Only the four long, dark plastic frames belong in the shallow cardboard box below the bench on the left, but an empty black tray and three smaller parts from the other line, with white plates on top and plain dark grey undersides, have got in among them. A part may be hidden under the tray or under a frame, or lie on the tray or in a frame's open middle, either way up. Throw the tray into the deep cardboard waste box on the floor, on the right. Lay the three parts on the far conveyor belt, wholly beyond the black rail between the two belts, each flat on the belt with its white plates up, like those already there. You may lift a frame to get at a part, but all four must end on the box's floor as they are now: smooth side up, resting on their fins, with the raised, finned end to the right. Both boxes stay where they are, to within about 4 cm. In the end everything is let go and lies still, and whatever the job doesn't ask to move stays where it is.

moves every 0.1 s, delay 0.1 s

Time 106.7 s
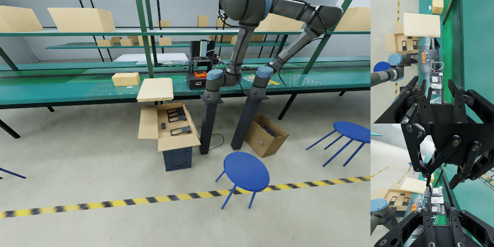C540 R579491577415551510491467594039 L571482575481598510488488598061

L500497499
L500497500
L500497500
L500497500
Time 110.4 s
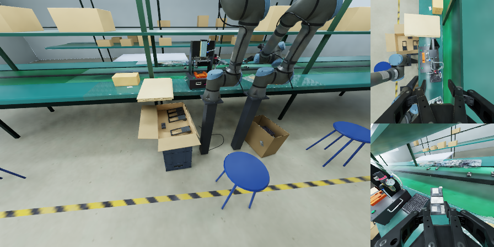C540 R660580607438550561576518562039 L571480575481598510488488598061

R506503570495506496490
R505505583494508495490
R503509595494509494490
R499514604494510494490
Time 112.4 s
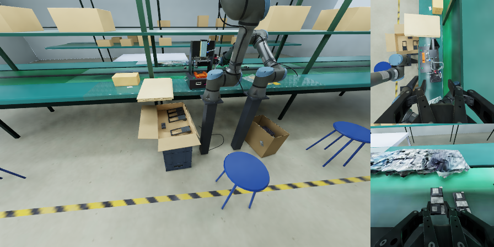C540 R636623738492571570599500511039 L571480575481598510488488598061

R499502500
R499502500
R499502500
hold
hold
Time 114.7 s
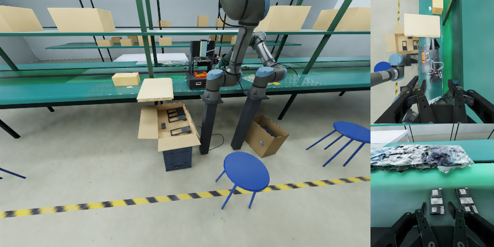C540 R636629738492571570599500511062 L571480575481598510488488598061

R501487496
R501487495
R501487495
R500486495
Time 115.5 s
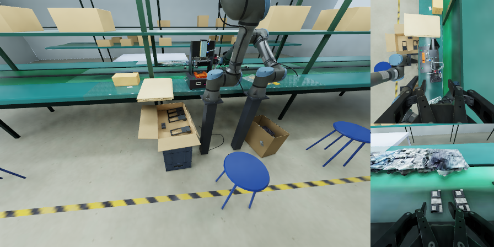C540 R636623735492571570599500511062 L571480575481598510488488598061

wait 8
L498500501501499500500
L491502505501495500500
L479505510503488499500
L466508516504481499500
L454512519505474499500
L443514519506469499500
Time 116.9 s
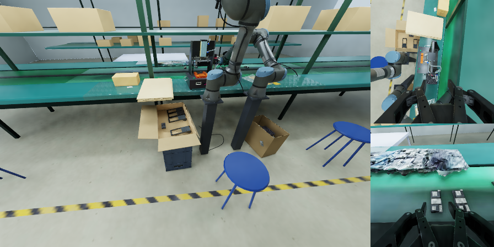C540 R636622736492571570599500511062 L563482579480598510471484594061

L431516517507464499500
L420518513509460499500
L410521506509456500500
L402523496510453500500
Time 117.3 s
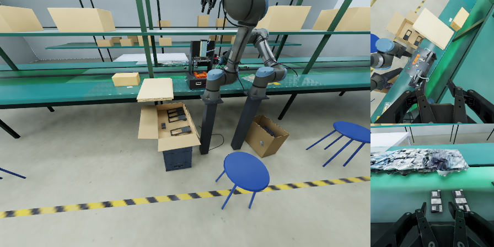C540 R636622736492571570599500511062 L537488585477597509432477569061

L396525485511451501500
L392526473512449501500
L392528460512447502500
L394528446512446503500
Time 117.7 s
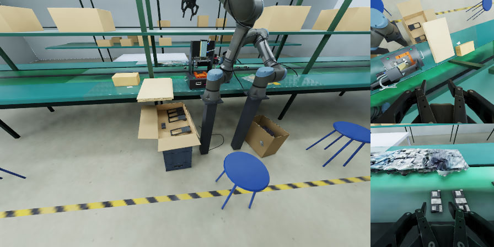C540 R636622736492571570599500511062 L498497579471595506405470512061

L400530433512447504500
L407529421512448504500
L418530412512448505500
L429528406512450506500
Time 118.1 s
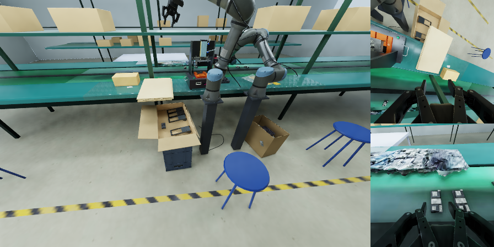C540 R636622736492571570599500511062 L462508554464593499422470445061

L441528403511452507500
L453526402510455507500
L465525405509458507500
L475522411508462507500
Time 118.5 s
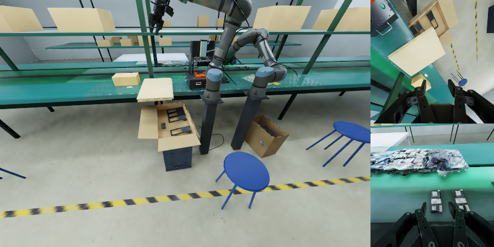C540 R636622736492571570599500511062 L441519519460591488471475408061

L484520420507467506500
L491517431506472506500
L496514443504478505500
L498509459503484504500
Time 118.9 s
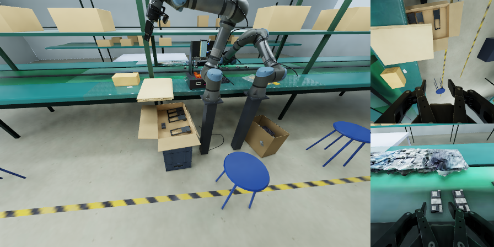C540 R636622736492571570599500511062 L435526490460589480512483402061

L500505475502490502500
L500502489501495501500
L500501497
hold
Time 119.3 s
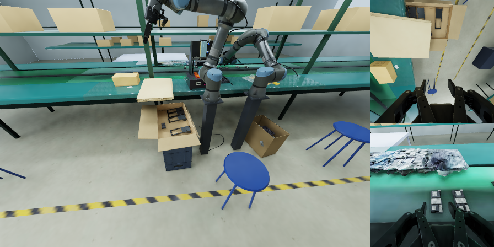C540 R636622736492571570599500511062 L435528482460589477525486404061

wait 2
L496506498501499500500
L486523492504495499500
L473548484509490499500
L463576475515484498500
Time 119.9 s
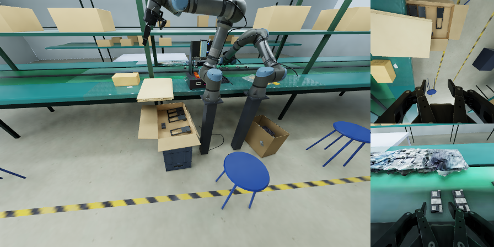C540 R636622736492571570599500511062 L432533480461590478528489405061

L459600468519480498500
L462621462523475497500
L471638460525471496500
L484649462528467495500
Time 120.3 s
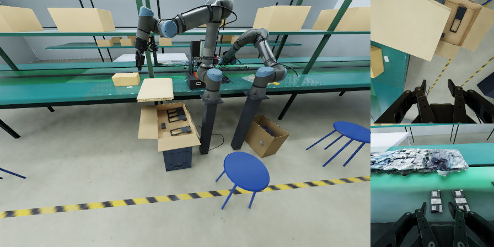C540 R636622736492571570599500511062 L417571468468594492553510416061

L500654468529464494500
L517652476531462494500
L532643487531461494500
L543629499530462494500
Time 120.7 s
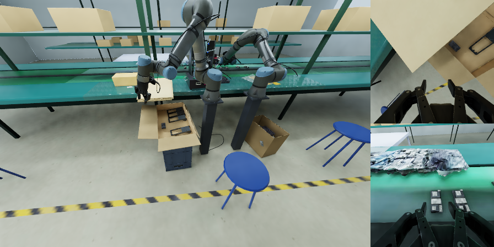C540 R636622736492571570599500511062 L418626457474595515585530456061

L549612511529463493500
L550593520528465493500
L547573525526467493500
L541554527523471494500
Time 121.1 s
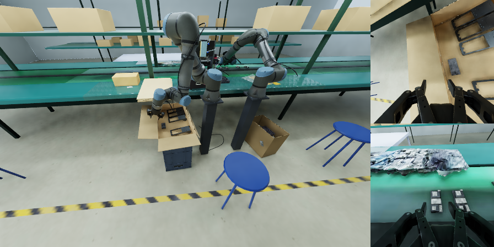C540 R636622736492571570599500511062 L436666462469588536595529511061

L534538525519477495500
L524525521514483497500
L514513513509489498500
L506505506504495499500
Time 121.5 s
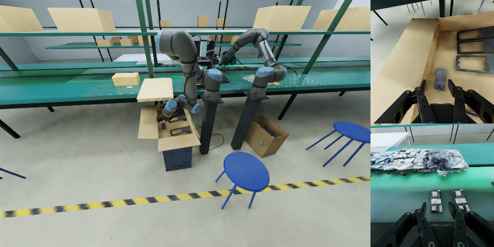C540 R636622736492571570599500511062 L447680470463581546589517542061

hold
hold
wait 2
L500506499
L500512499
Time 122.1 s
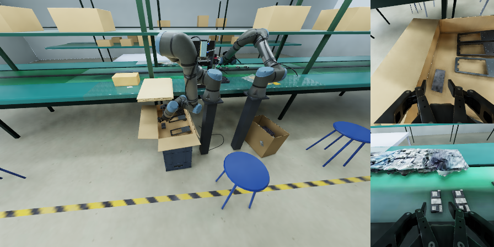C540 R636622736492571570599500511062 L448681471462580546588515545061

L499516499
L499516499
L499516499
L499515500
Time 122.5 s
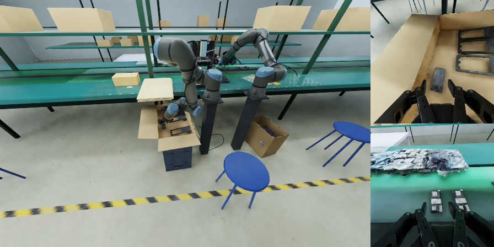C540 R636622736492571570599500511062 L448686471462580546588515545061

L499514500
L499512500
L500512500
L500512500
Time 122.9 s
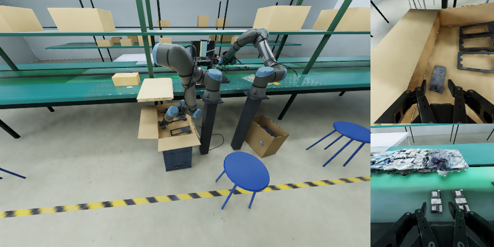C540 R636622736492571570599500511062 L448691471462580546588515545061

L500511500
L499509500
L503505502
L506502503
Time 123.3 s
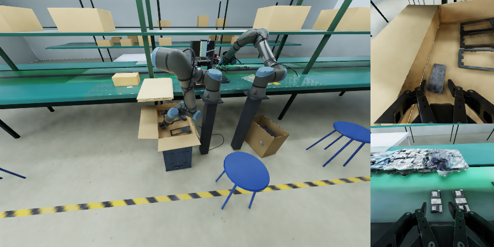C540 R636622736492571570599500511062 L448695471462580546588515545061

L507500503500500500460
L504500501500500500460
L502500501500500500460
L503499502501500498460
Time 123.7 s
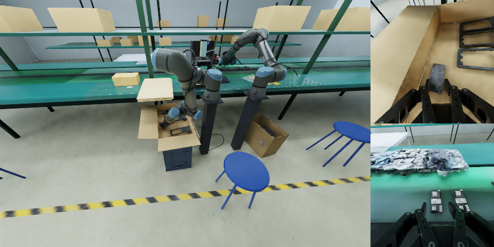C540 R636622736492571570599500511062 L449694471461580546587517545037

L500500500500500500470
L500500500500500500481
L501498499500500500485
hold
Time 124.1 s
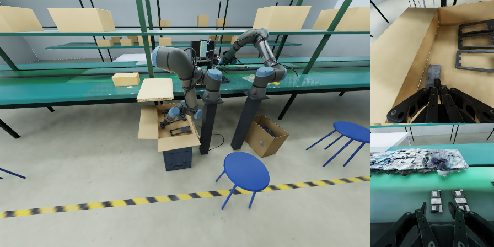C540 R636622736492571570599500511062 L450693472461580546588516546001

L503495499
L500497498
L501497500
hold
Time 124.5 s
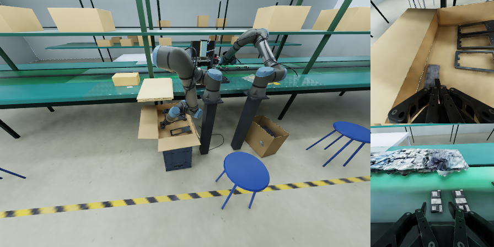C540 R636622736492571570599500511062 L450692472462580547588516546000

hold
L500494498500500501540
L501488497500500501540
L502486497500500500540
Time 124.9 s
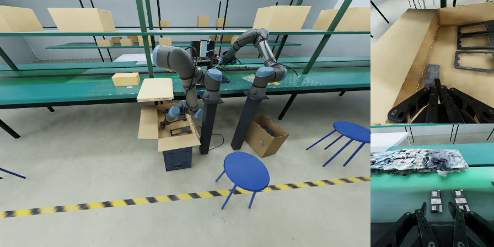C540 R636622736492571570599500511062 L451691471461579547588516546008

L499492498502496499540
L497498499504493499540
L495501499506490500534
L496501500505492500521
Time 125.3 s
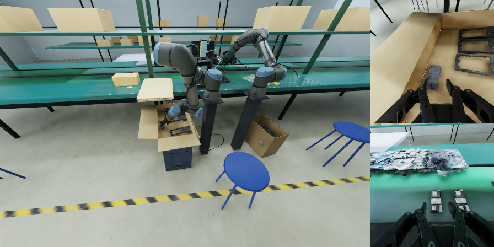C540 R636622736492571570599500511062 L450689471459578547585514551059

L496501500505492499508
L496500500504493499500
L496501499504493499500
L497500500504494500500
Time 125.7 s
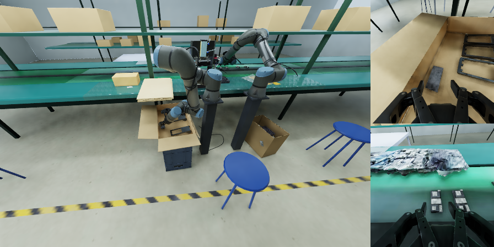C540 R636622736492571570599500511062 L449689471455576547580510560074

L497501500504494500500
L498500500503495500500
L498501500503495499500
L497500500504494499500
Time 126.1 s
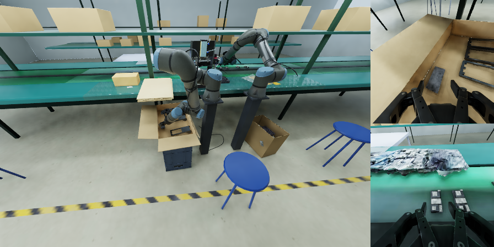C540 R636622736492571570599500511062 L448689471452574547575507566074

L497501500504494500500
L496500499504494500500
L497501499504494500500
L497500500504494499500
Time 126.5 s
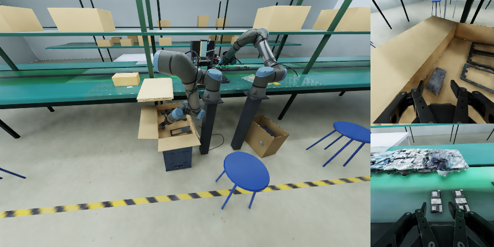C540 R636622736492571570599500511062 L447689471449572547570503571074

L498500500502496500500
hold
hold
hold
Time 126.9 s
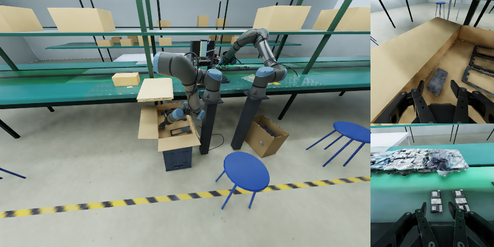C540 R636622736492571570599500511062 L446689471447571547567501574074

hold
L500506502
L499512503501500499500
L498511502
L499510501
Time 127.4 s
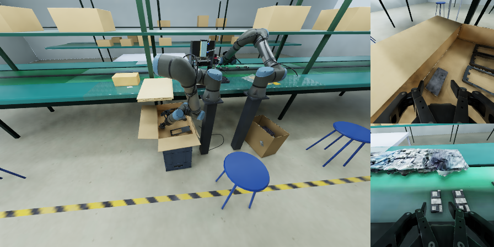C540 R636622736492571570599500511062 L446692471448571547567500574074

L500511500
L500511500
L499509499
L500507499
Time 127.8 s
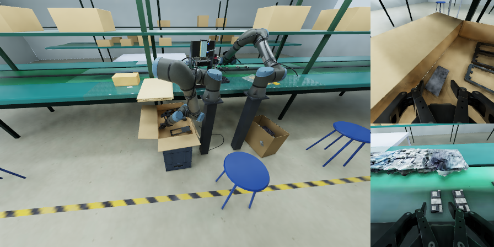C540 R636622736492571570599500511062 L446695472448571548567499574074

L500505499
L500502500
L503501500
L506501501
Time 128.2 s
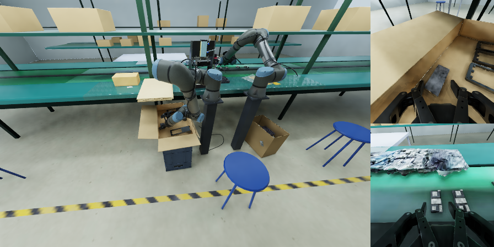C540 R636622736492571570599500511062 L446697472448571548567499574074

L508501502
L507500502
L507500501
L507500501
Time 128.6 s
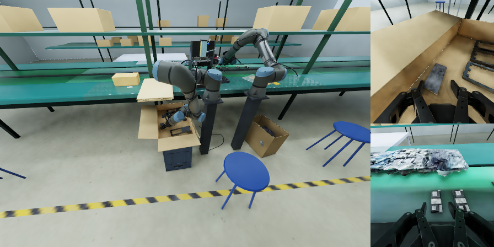C540 R636622736492571570599500511062 L449697473448571548567499574074

L506500501
L505500501
L505500500
L505501500
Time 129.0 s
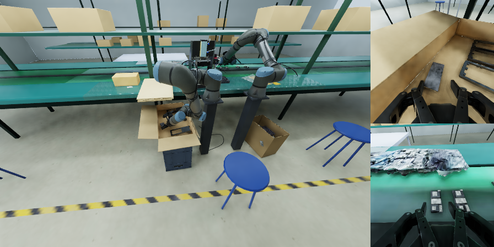C540 R636622736492571570599500511062 L451697473448571548567499574074

L504501501
L504501501
L503500501
L503500500
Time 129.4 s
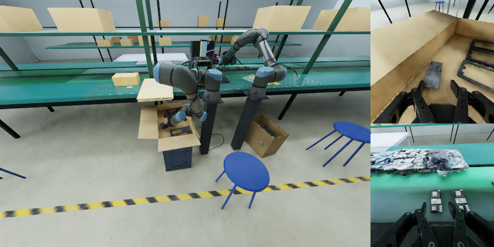C540 R636622736492571570599500511062 L452697474448571548567499574074

L502500500
L503500500
L503500500
L503500500
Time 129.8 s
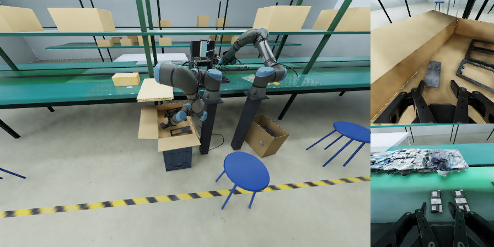C540 R636622736492571570599500511062 L453697474448571548567499574074

L503501500
L503501500
L503500500
L503500500
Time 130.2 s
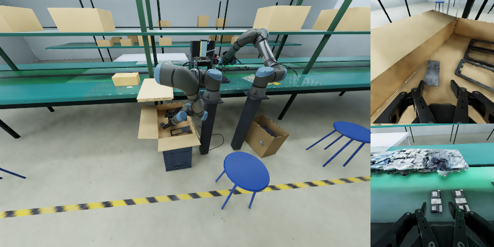C540 R636622736492571570599500511062 L454697474448571548567499574074

L503500500
L502500500
hold
hold
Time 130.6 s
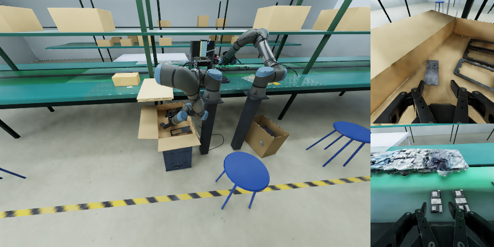C540 R636622736492571570599500511062 L455697474448571548567499574074

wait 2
L497499498499502499500
L494498496497503497500
L490497499495504496490
L489498503495504495490
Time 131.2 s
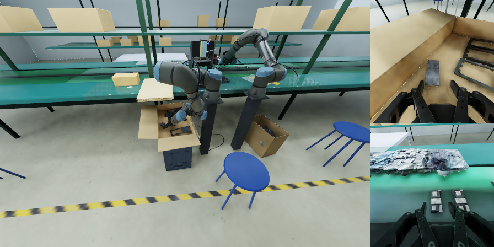C540 R636622736492571570599500511062 L454696474451573547569499573073

L489499505495504496491
L489499504495504496500
L493499503497503497500
L496498501
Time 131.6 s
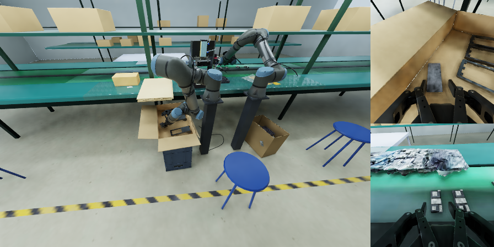C540 R636622736492571570599500511062 L450696476457578545572499569063

L497499498500500500460
L496499496500500501460
L496499497500500501460
L498499499500500500460
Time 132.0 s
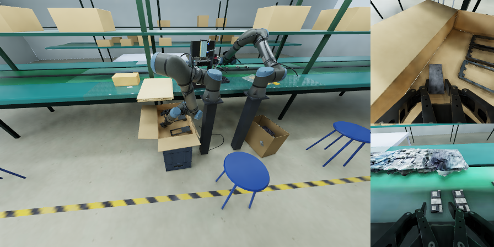C540 R636622736492571570599500511062 L449696475458579545572499569042

L498499499499500500460
L498499499499500500460
L499499499500500501460
hold
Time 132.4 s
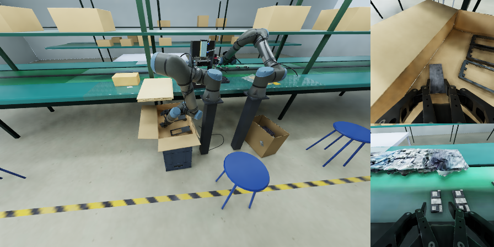C540 R636622736492571570599500511062 L449696475458579545572499569039

L501494498
L504490498
L505486497
L505485496
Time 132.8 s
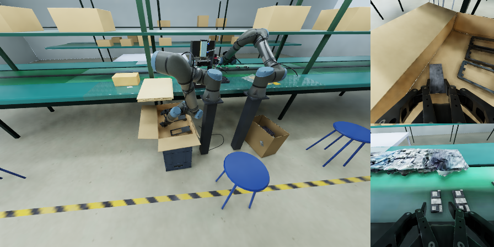C540 R636622736492571570599500511062 L450694475458578545572499569039

L504485496
L504485496
L504486497
L505486496
